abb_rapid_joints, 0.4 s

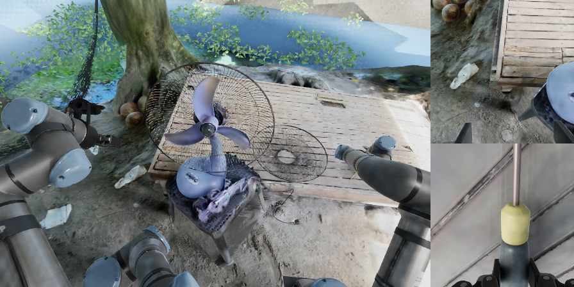R joints -113 -143 -77 -31 82 201, 687 -823 45, 24 -24 -94, 71 71 0, 32. L joints -44 -52 -111 -87 70 42, 366 406 508, 47 0 -88, 1 -100 0, 87. Camera -55 1 1068, 63 4 -77, 8 -100 1
T_ROB_R: MoveAbsJ [-112.8,-142.8,-77.3,-31.4,82.4,200.7], vmax, fine, tool0;
T_ROB_R: g_MoveTo 31.8;
T_ROB_L: MoveAbsJ [-44.2,-52.3,-111.1,-86.6,70.5,41.6], vmax, fine, tool0;
T_ROB_L: g_MoveTo 87.0;

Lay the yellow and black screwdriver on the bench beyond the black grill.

T_ROB_R: MoveAbsJ [-112.9,-143.5,-77.3,-30.6,82.4,200.6], vmax, fine, tool0;
T_ROB_R: g_MoveTo 17.2;
T_ROB_L: g_MoveTo 87.6;
